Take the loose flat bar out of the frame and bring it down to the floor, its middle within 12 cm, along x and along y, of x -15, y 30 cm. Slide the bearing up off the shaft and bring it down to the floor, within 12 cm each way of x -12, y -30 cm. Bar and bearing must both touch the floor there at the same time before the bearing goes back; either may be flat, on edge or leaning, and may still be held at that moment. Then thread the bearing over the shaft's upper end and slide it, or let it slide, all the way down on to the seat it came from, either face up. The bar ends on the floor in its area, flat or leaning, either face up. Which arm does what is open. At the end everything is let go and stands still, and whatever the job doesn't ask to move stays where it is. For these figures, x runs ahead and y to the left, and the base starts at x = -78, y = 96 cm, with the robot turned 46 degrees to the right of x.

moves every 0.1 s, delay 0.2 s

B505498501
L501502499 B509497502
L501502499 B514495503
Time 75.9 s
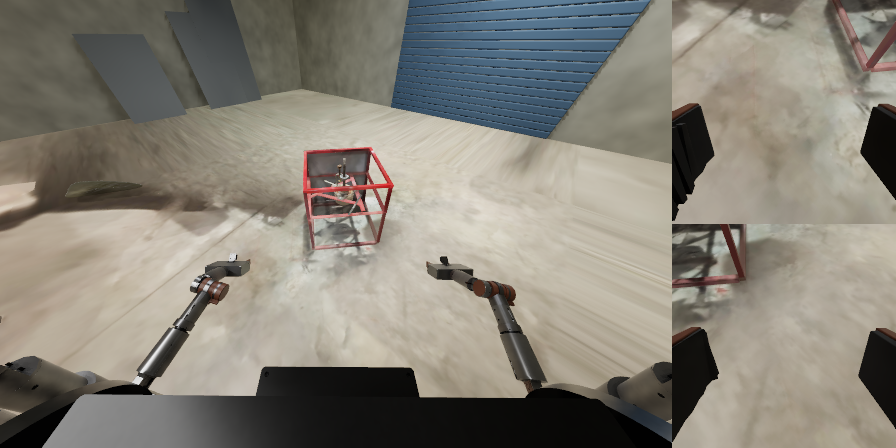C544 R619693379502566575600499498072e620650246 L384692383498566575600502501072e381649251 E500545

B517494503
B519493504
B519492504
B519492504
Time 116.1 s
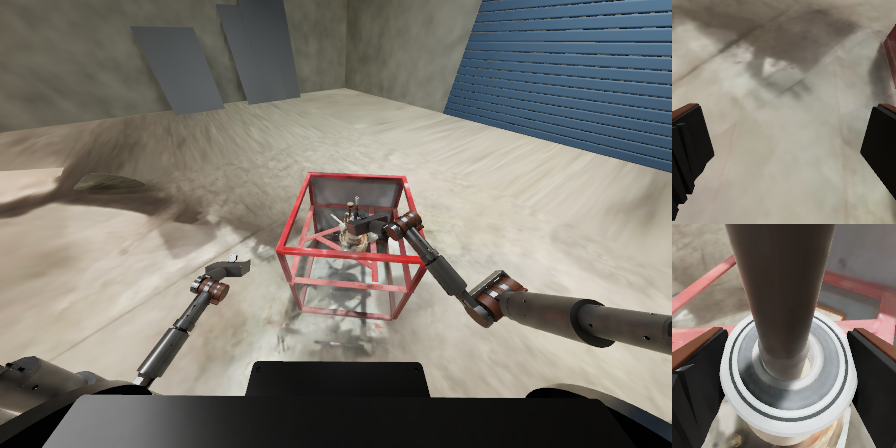C544 R523647404469556577593500537052e600631298 L385694381498566575600502501072e383650249 E500545

R500500500500500500460
R500500500500500500460
hold
hold
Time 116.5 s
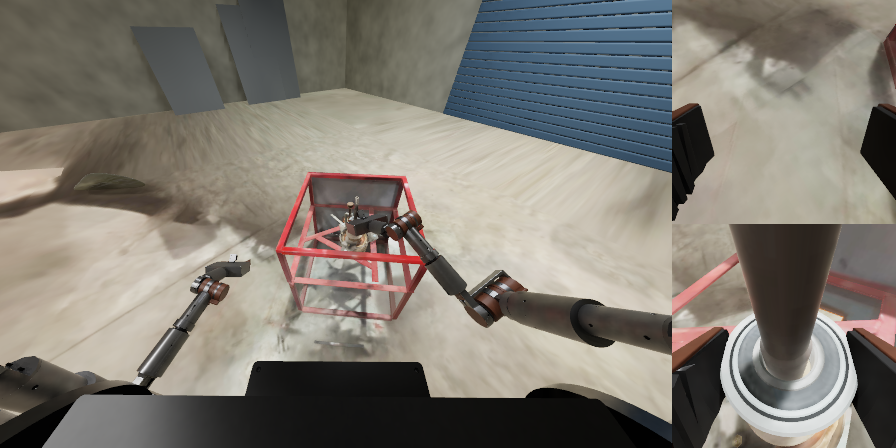C544 R523647404470556577593500537052e599631299 L385694381498566575600502501072e383650249 E500545

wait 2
R500499501
R499498503
R499494502
R500491501
R500492501
R500493500
R500491500
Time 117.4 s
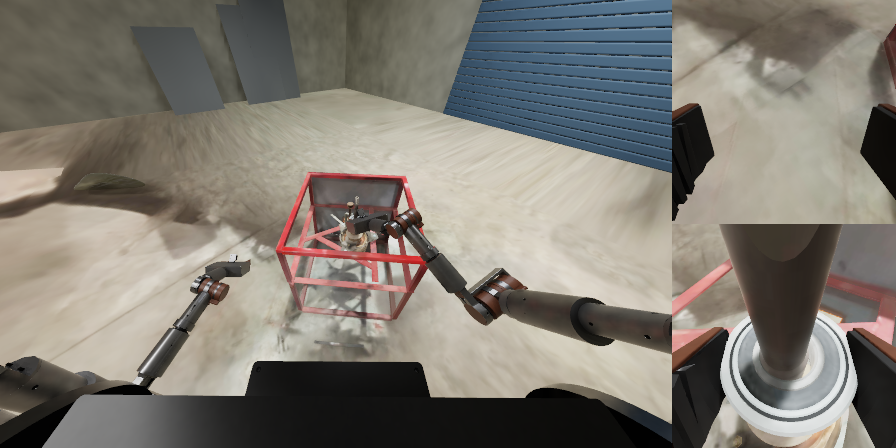C544 R523646405470557577593500537052e599630300 L385694381498566575600502501072e383650249 E500545

R500490500
R499490500
R499490500
R500490501
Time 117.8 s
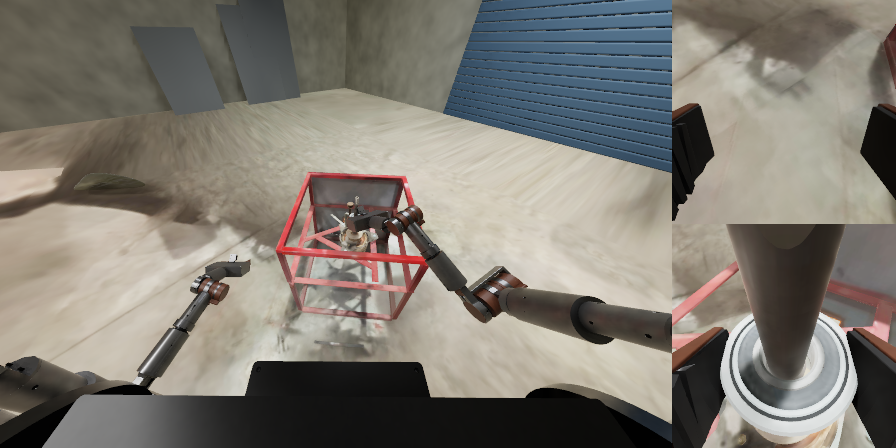C544 R523642405470557577593500537052e599629301 L385694381498566575600502501072e383650249 E500545

R500490501
R500490500
R500493500
R500493500
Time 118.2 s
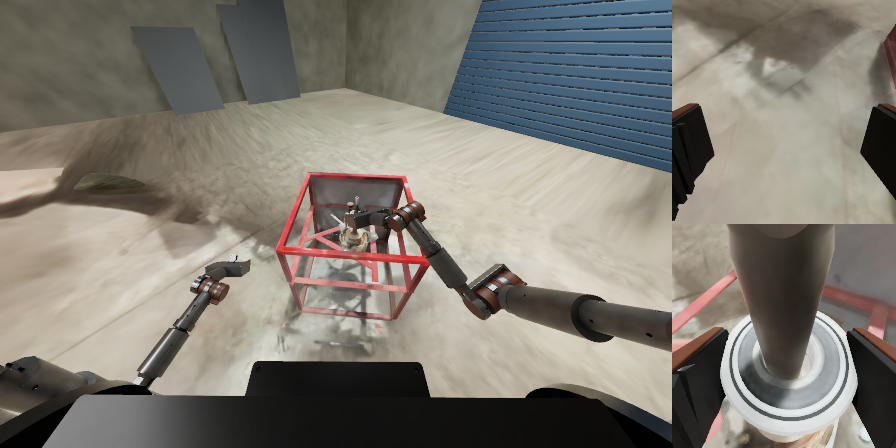C544 R523638405470557577593500537052e599628302 L385694381498566575600502501072e383650249 E500545

R500492500
R499490501
R499490500
R500493500
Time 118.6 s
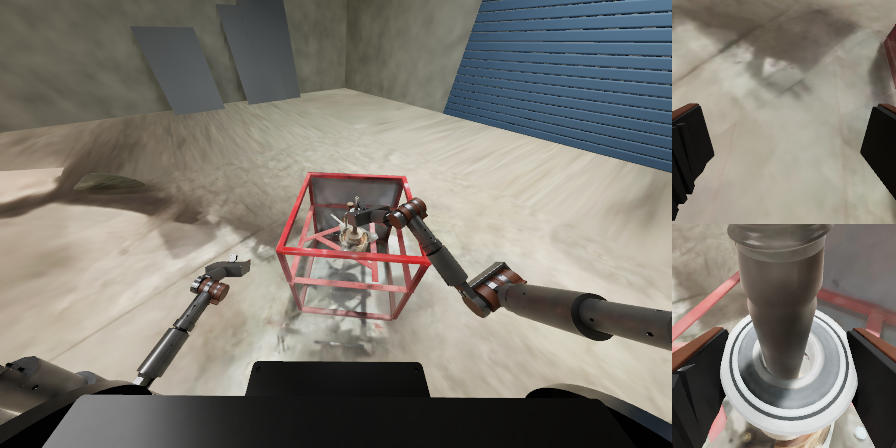C544 R523635405470557577593500537052e598627303 L385694381498566575600502501072e383650249 E500545

R500493501
R500491500
R500490500
R500490500
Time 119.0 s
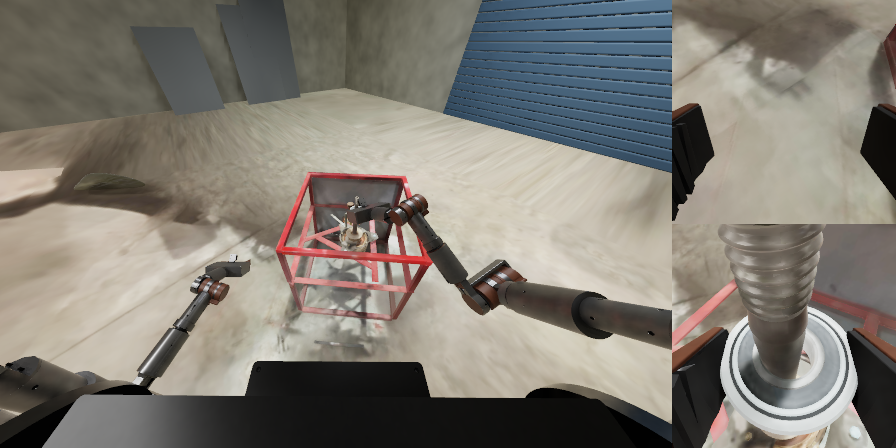C544 R523632405470557577593500537052e598626304 L385694381498566575600502501072e383650249 E500545

R500493500
R499493501
R499491500
R500490500
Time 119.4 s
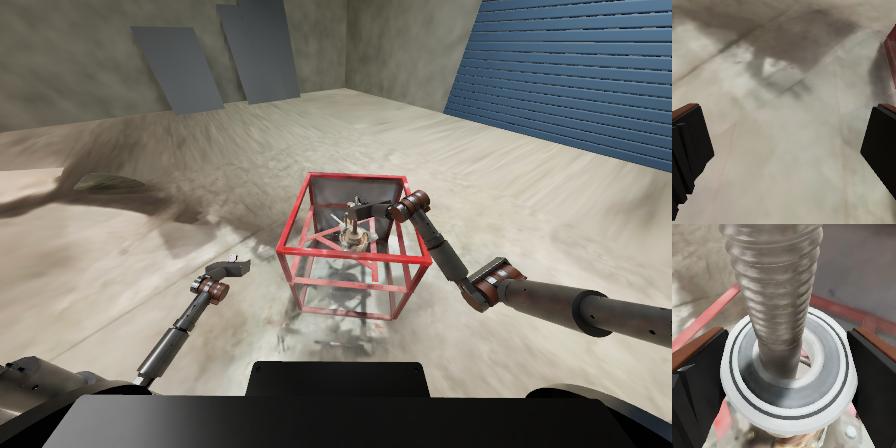C544 R523629405470557577593500537052e598625306 L385694381498566575600502501072e383650249 E500545

R500490500
R500493501e495500500
R500493501e495500500
R499492499
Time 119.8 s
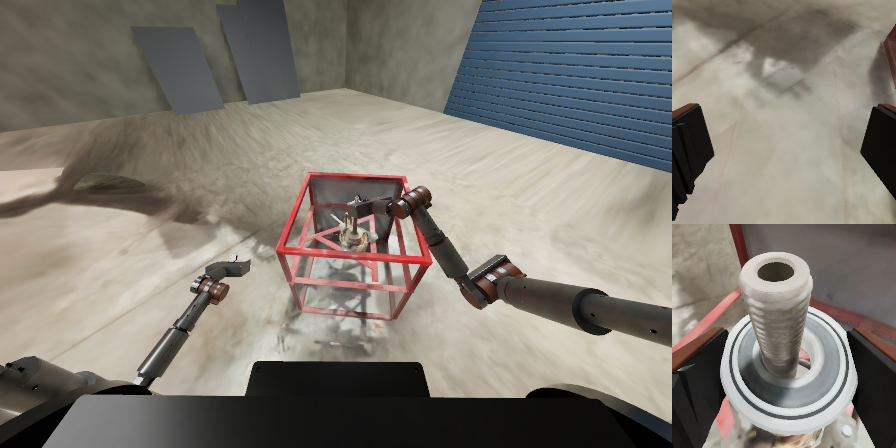C544 R523625405470557577593500537052e597623307 L385694381498566575600502501072e383650249 E500545

R499490500
R500490500
R500493500
R500493500
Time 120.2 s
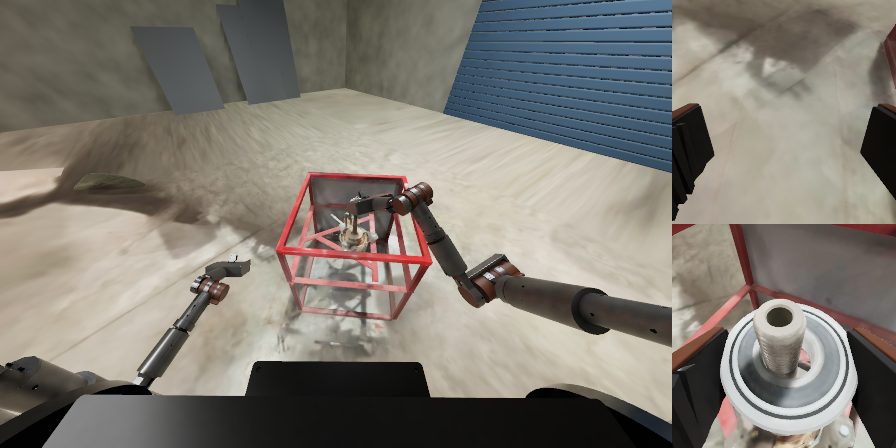C544 R523622405470557577593500537052e595623308 L385694381498566575600502501072e383650249 E500545

R500492500
R499490501
R499490501
R500493500
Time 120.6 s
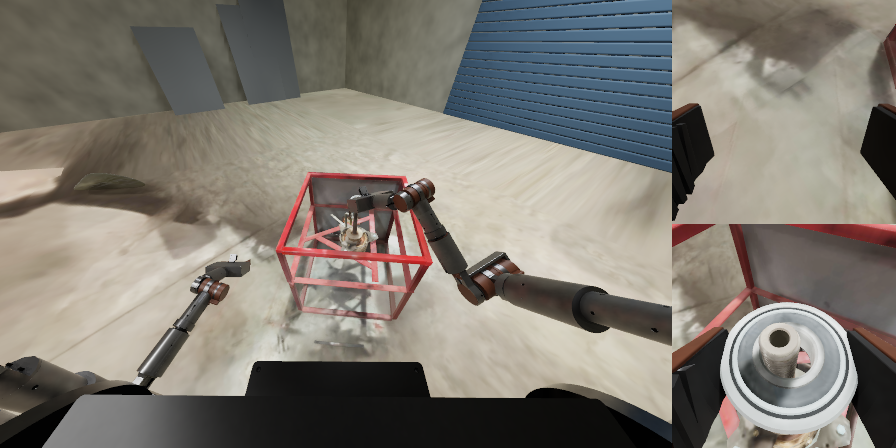C544 R523619405470557577593500537052e595621309 L385694381498566575600502501072e383650249 E500545

R500493500
R500491500
R500490500
R500490500
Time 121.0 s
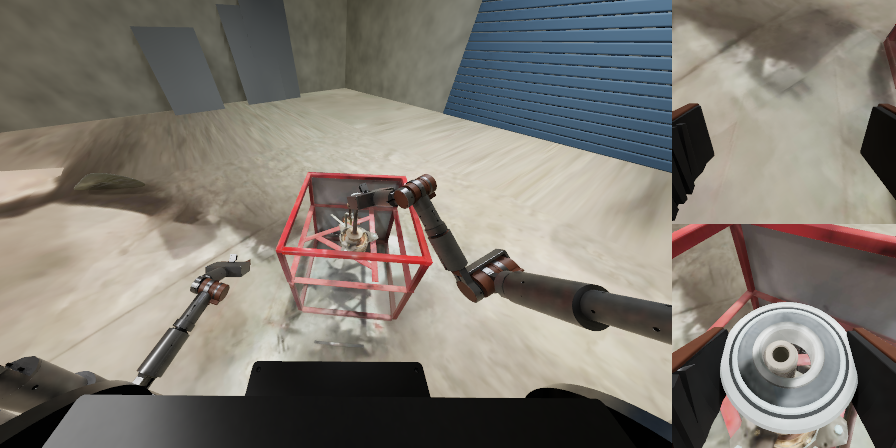C544 R523616405470557577593500537052e594620310 L385694381498566575600502501072e383650249 E500545

R500493500
R499497500
hold
hold
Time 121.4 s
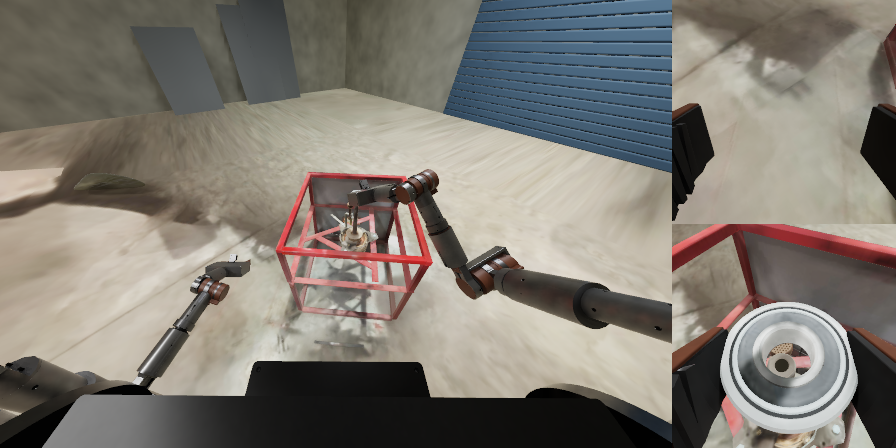C544 R523612405470557577593500537052e594618312 L385694381498566575600502501072e383650249 E500545

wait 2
R502490501
R503480501
R517478498498502499490
R532481494496505499490
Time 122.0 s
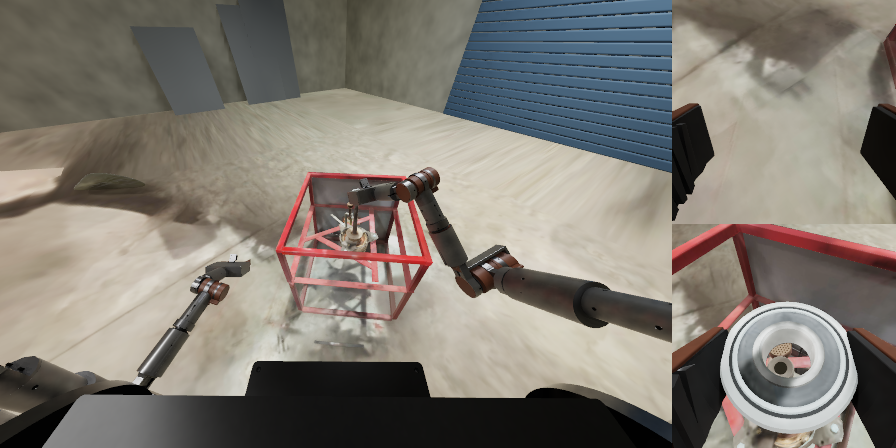C544 R523609405470557577593500537052e594617313 L385694381498566575600502501072e383650249 E500545

R547490491494507498490
R558498489493507498490
R562501489492508498490
R563503488491509497490
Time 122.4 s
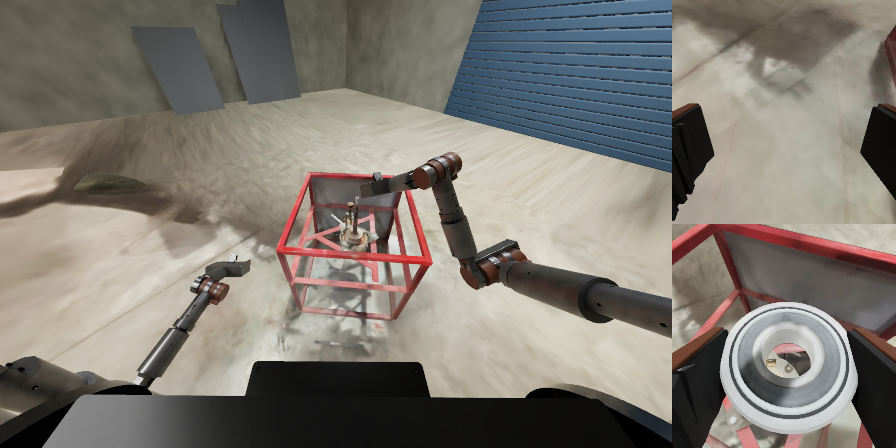C544 R541603400477564573596501529052e600614316 L385694381498566575600502501072e383650249 E500545

R562503487492508498490
R562504485492508498490
R562504483492508498490
R561504482492508499490
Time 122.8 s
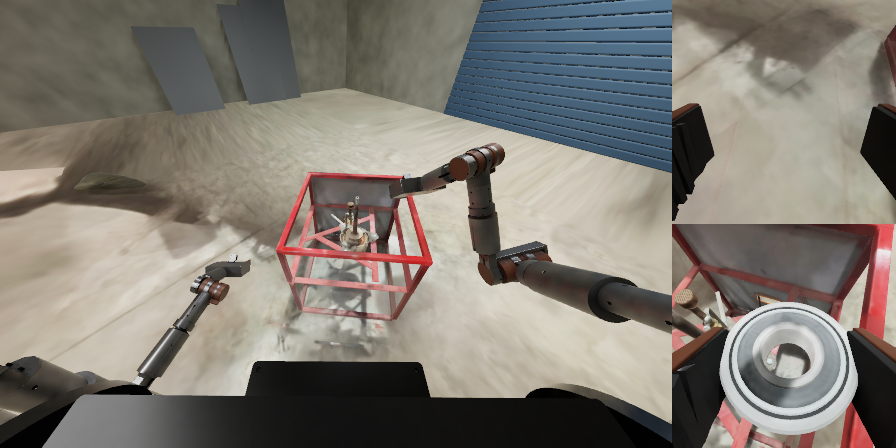C544 R567606394488575566599500517052e612613317 L385694381498566575600502501072e383650249 E500545

R561506480492508499490e531501496
R561506478491508499490
R558514478491508500490
R556521479492508500490
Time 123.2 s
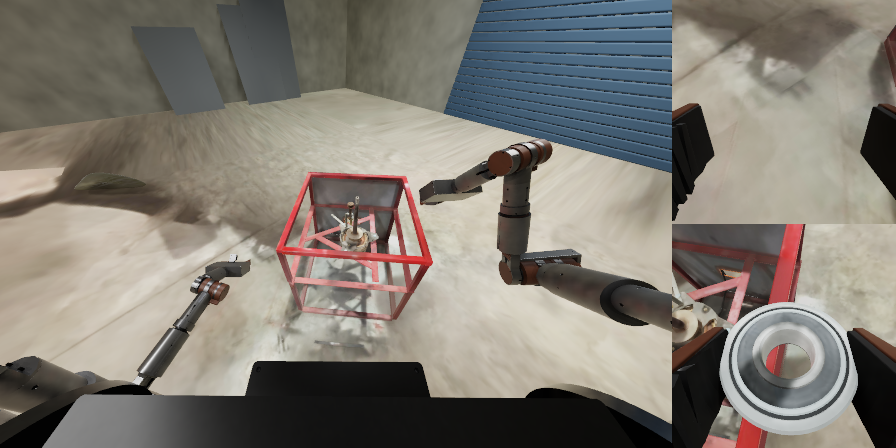C544 R593608385496583556600501505052e626614315 L385694381498566575600502501072e383650249 E500545

R545537481492506499490
R534550485493505499490e532520468
R518560489494503500490e523525465
R508564493495502499490
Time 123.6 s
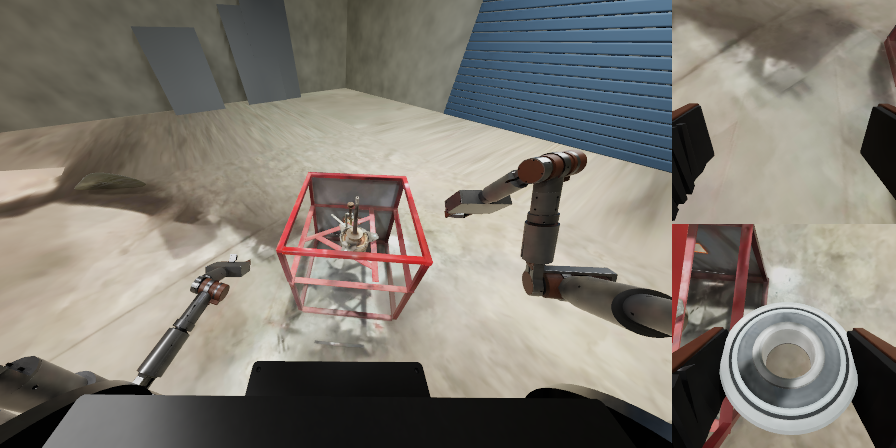C544 R611619378501588548600501497052e637618308 L385694381498566575600502501072e383650249 E500545

R500566494496501500490
R497567495496501500490
R497567495496501500490
R496565495496500500490
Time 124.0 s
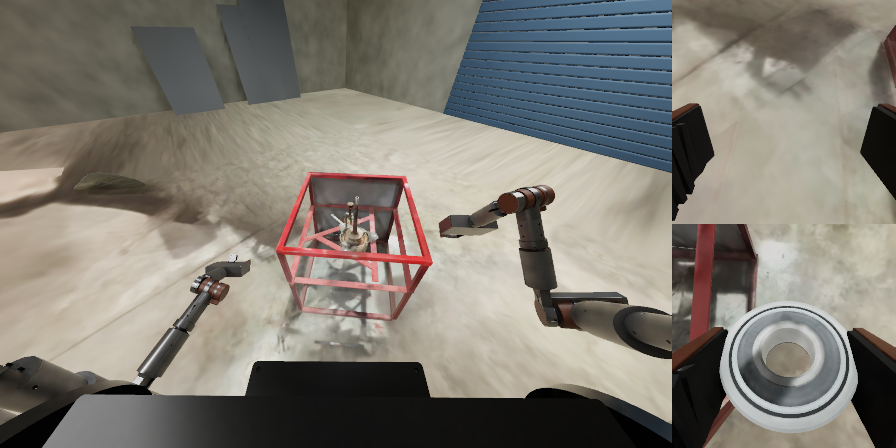C544 R614648376503590543600500493052e641629292 L385694381498566575600502501072e383650249 E500545

R497566495496500500490
R497565495496501500490
R497565495496501500490
R496565496
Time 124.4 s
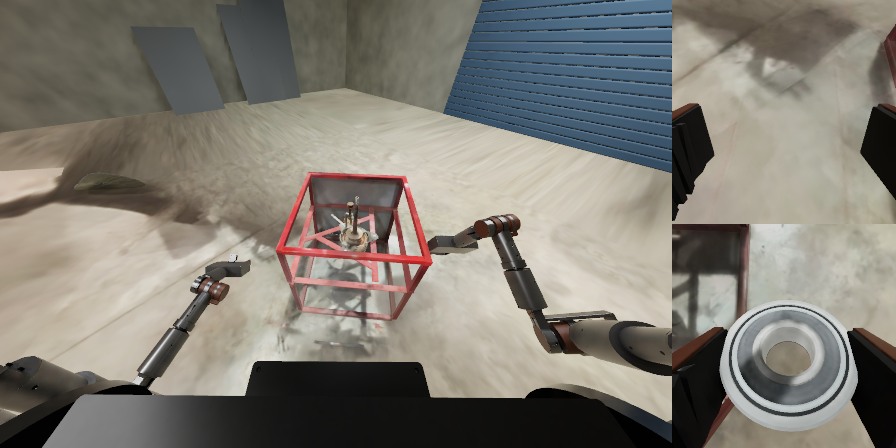C544 R613672375503592539600500493052e638636282 L385694381498566575600502501072e383650249 E500545

R497565496498500500490
R498565495497501500490
R498564496
R498564497
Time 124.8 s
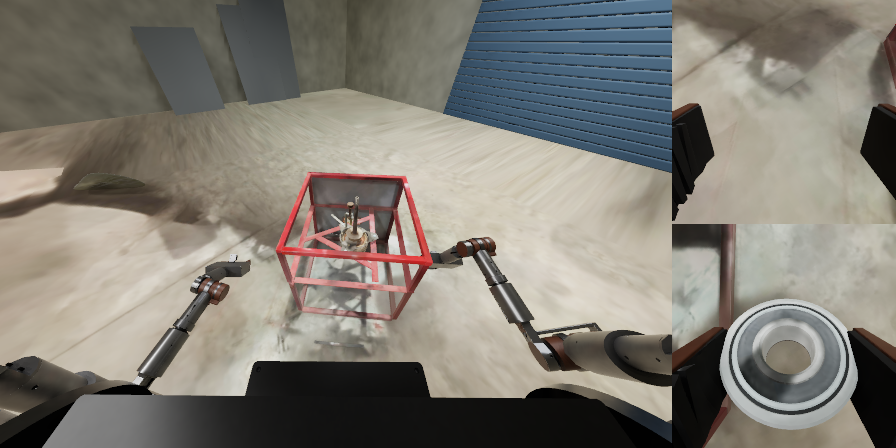C544 R612699375503593537600500492052e633641275 L385694381498566575600502501072e383650249 E500545

R498563497
R498562497
R498554498
R499548499
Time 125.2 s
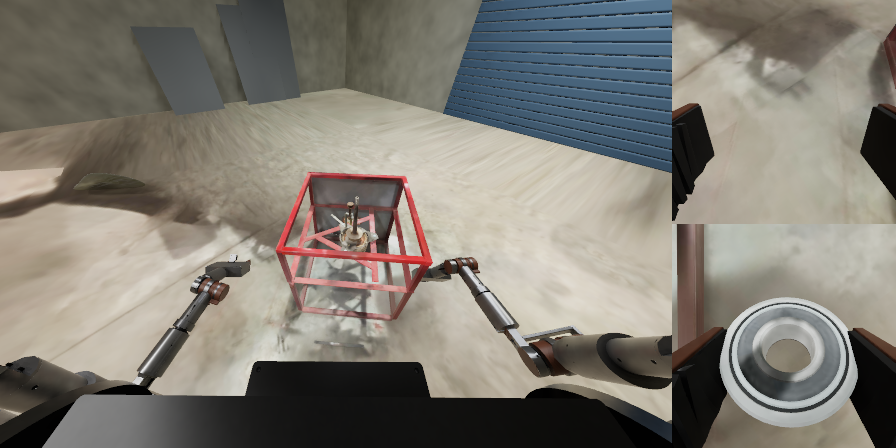C544 R611730374504593536600499492052e626643275 L385694381498566575600502501072e383650249 E500545

R499538500
R498531500
R498522501
R499514500
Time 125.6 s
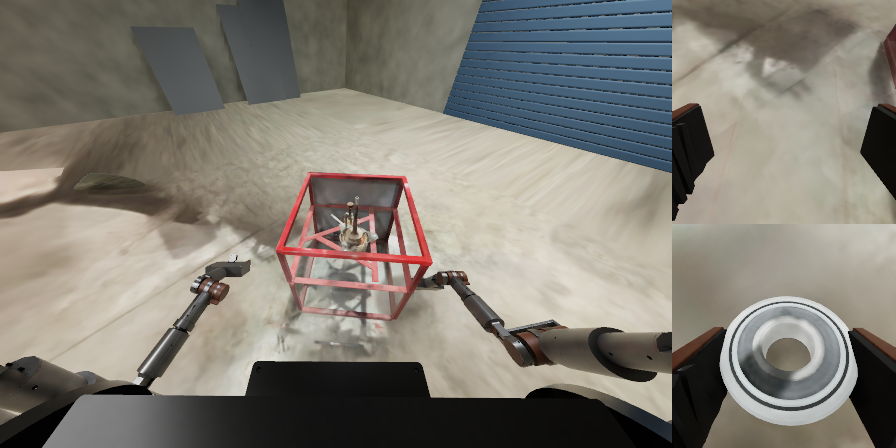C544 R612746373504594535600499492052e620643279 L385694381498566575600502501072e383650249 E500545

R500507500
hold
hold
hold
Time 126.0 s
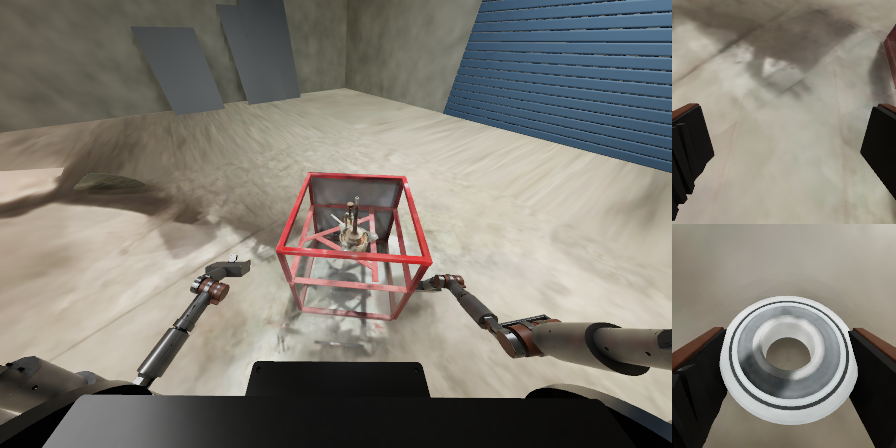C544 R611751373504594535600499492052e618641283 L385694381498566575600502501072e383650249 E500545

R500501500
R499502500
hold
R500502500
R500502500
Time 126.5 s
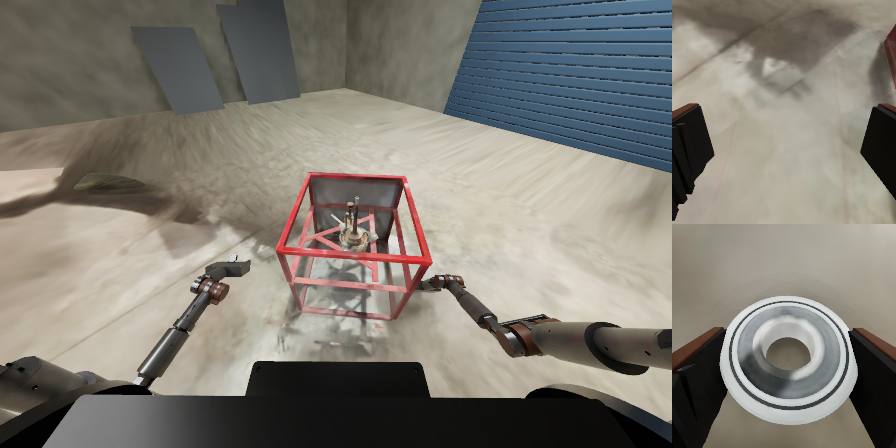C544 R611752373504594535600499492052e617641283 L385694381498566575600502501072e383650249 E500545

R500502500
R500502500
R500502500
R500502500
